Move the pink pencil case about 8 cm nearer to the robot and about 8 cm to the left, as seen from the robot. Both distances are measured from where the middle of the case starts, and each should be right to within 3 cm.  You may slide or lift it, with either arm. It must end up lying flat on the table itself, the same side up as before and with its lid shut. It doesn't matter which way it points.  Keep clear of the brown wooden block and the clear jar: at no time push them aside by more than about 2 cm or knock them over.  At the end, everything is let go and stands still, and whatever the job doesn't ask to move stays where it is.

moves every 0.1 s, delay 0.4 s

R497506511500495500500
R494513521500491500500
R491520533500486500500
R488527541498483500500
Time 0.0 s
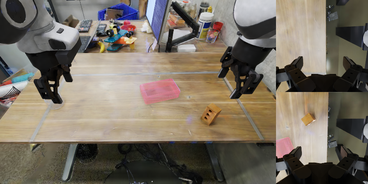C546 R568583336498600501502501400085e570499218 L442584332498600500499500400085e445500213

R488529544497482499500
R488530546497481499500
R489530547497481499500
R490529545497482500500
R491529545497482500500
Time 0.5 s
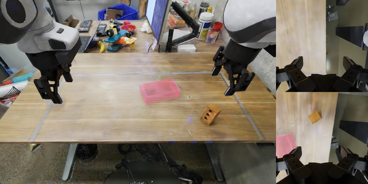C546 R566587344498600504514504401085e571496225 L442584332498600500499500400085e445500213

R491529546498481500500
R491528545498482499500
R490528546498481499500
R490529546498481499500
R490529545499482499500
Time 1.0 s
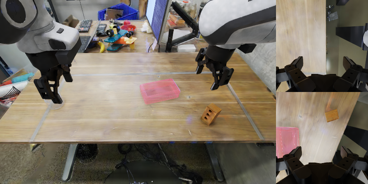C546 R561597360498600502537502407085e570492247 L442584332498600500499500400085e445500213

R491530546499482500500
R490531546499481500500
R490530544499482500500
R489530545499482500500
R488531546499482500500
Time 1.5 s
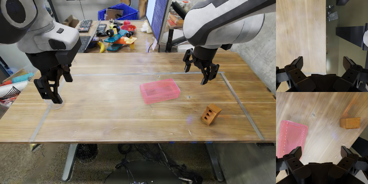C546 R557606375499600501556502417085e568492267 L442584332498600500499500400085e445500213

R488530545499482500500
R487531545499482500500
R487532546499482500500
R486532544499482501500
R486533545499482501500
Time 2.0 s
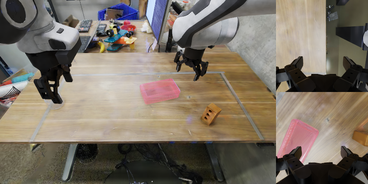C546 R554615389500600501573501432085e565497284 L442584332498600500499500400085e445500213

R487533545499482501500
R488532543499483500500
R492525533499487500500
R494522528499489500500
R496519523499490500500
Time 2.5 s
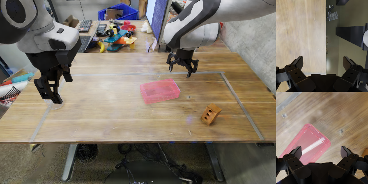C546 R550624402500600500585500448085e563504298 L442584332498600500499500400085e445500213

R497517520499490500500
R498515518499491500500
R499514515499492500500
R499513513499493499500
R500512511499494499500
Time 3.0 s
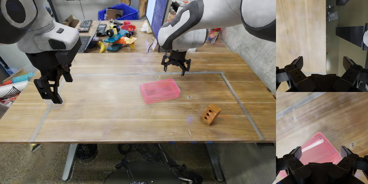C546 R547632412500600501592501461085e561513308 L442584332498600500499500400085e445500213

R500511511499494499500
R500511510498494499500
R500511509498494499500
R501509507498496499500
R502508505499497499500
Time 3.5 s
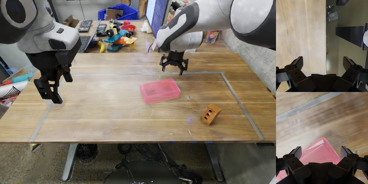C546 R545635417499600501594501467085e561516312 L442584332498600500499500400085e445500213

R502506503499497499500
R502505502499497499500
R502504502499497499500
R502504502499497499500
R502504502499498499500
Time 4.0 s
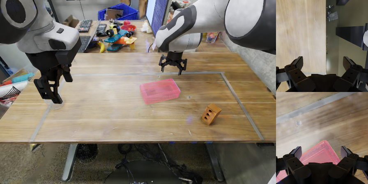C546 R545637419499600501595501470085e561519314 L442584332498600500499500400085e445500213

R502505501
R502505501
R502505501
R502505501
R502505501
R502505501
R502503501
R501502501
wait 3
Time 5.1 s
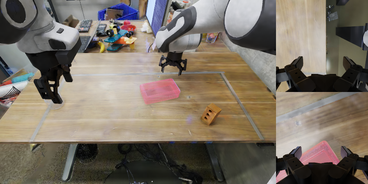C546 R545638419500600500596500471085e561519315 L442584332498600500499500400085e445500213

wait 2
R498512499
R496525499
R495536498
R495542499
R495540497
R494535495
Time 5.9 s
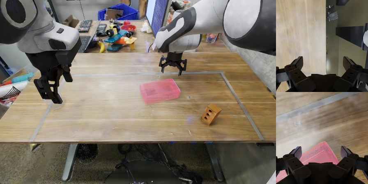C546 R545639419500600500596500472085e561521316 L442584332498600500499500400085e445500213

R491522490
R488511486
R483503480
R479498475
R477495471
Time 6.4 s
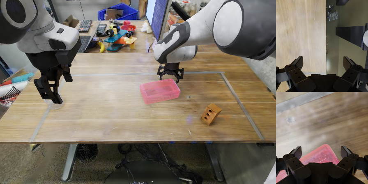C546 R544653417500600498596500473085e560526320 L442584332498600500499500400085e445500213

R476493467502502499500
R477492466502503499500
R478492466502503499500
R480492467502503499500
R483493469502503499500
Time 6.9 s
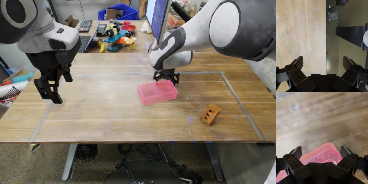C546 R537657412499600498597500474085e558526319 L442584332498600500499500400085e445500213

R486493473502503499500
R490494477502503499500
R492494480502503499500
R494494483502503499500
R495494484502503499500
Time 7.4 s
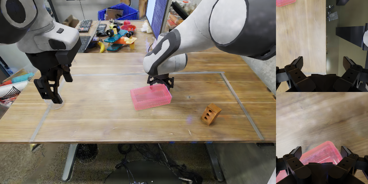C546 R528656403499600498597500475085e555522316 L442584332498600500499500400085e445500213

R496494485502504499500
R495494485502504499500
R495494485502503499500
R496494487502503499500
R498495489502503499500
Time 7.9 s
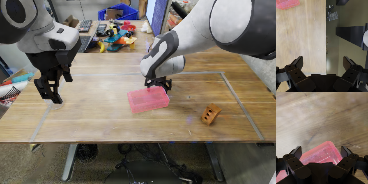C546 R525656399499600498597500475085e554520314 L442584332498600500499500400085e445500213

R499495490502503499500
R501495491502503499500
R501495492502503500500
R501495492502503500500
R501495492502503500500
